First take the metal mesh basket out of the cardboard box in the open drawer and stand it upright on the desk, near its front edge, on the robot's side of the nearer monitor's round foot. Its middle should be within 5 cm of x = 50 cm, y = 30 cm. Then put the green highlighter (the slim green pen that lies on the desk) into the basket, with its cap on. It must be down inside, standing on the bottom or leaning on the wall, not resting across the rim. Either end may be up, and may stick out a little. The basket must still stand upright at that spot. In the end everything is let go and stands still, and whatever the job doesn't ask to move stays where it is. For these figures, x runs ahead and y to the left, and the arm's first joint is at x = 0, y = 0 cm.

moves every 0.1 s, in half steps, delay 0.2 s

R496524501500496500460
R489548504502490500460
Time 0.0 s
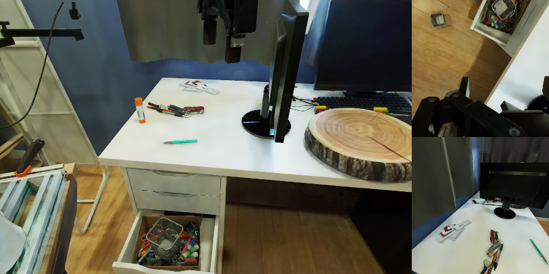C535 R507527346497600505466494594088e399432303

R487574508502486500460
R484590510502482500464
R484590512504482501474
R484592512504480501483
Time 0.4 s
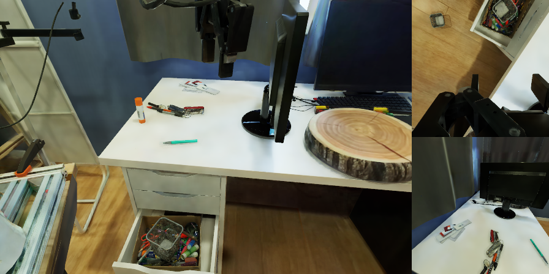C535 R505535347496600505461494592057e401432303

R484590512504480501492
R484592514506480501500
R488570512506486501500
R488572512506486501500
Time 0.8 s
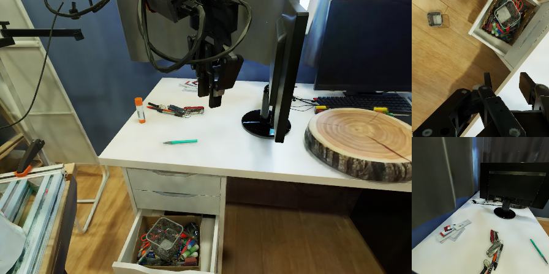C535 R502548348495600504453494588040e405432304

R488574512504484499500
R486586512504482499500
R488570510504486501500
R488574510506486501500
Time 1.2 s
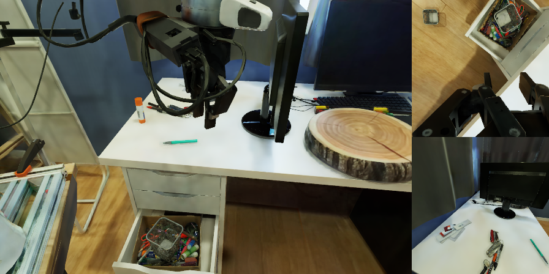C535 R500559349494600505447492584040e410432306

R490576513506484501500
R488586512506482501500
R490570511504486501500
R490576511504486501500
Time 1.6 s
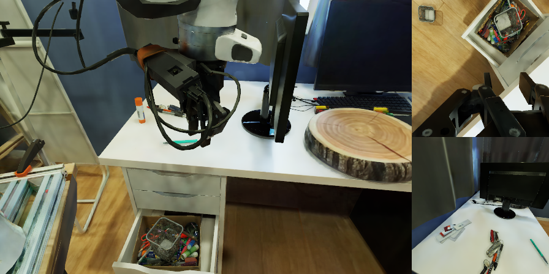C535 R497571350492600506440491580040e416433309

R490580513504486499500
R488588514504484499500
R490572513504486501500
R490576513502486500500
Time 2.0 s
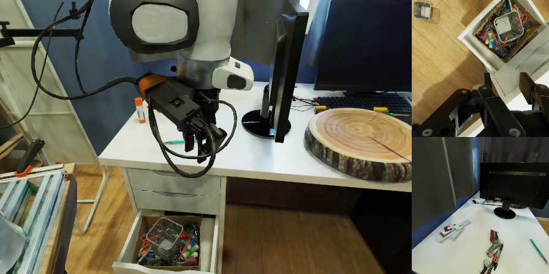C535 R495582351491599506435490575040e424435313

R490580513504486499500
R490590515504486499500
R490574513504488501500
R490578513502488500500
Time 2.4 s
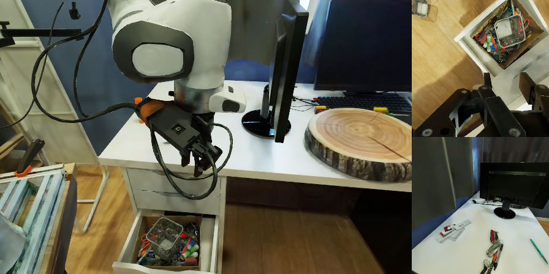C535 R492595352490599506429489570040e434439318

R494580513504488501500
R494590515504486499500
R500574514504490499500
R500580512504490501500
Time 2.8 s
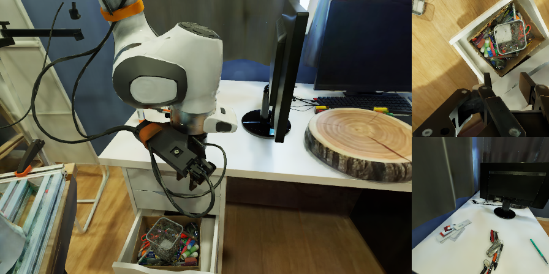C535 R489605352489599506426488566040e441444322

R502584514504490501500
R502592514504488501500
R504576513504490501500
R502582514504490501500
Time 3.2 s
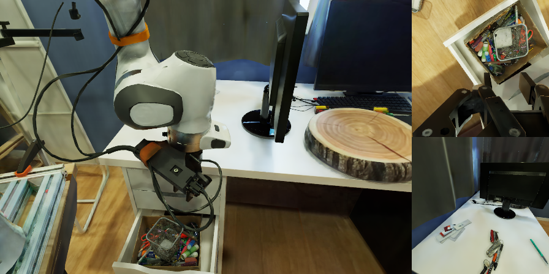C535 R486616353488599505422488561040e450451326

R502586514506490499500
R500594516506488499500
R502578512506492499500
R500584514504490499500
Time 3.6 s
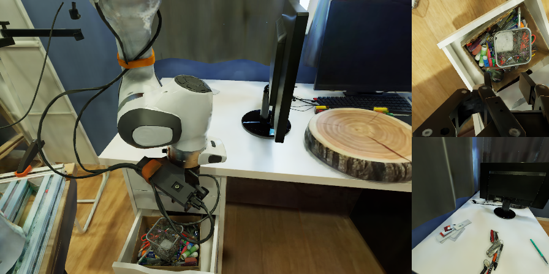C535 R484628354487599505419487557040e459459330

R502588516504490499500
R499596518504488499500
R502580516504490499500
R502578514504490499500
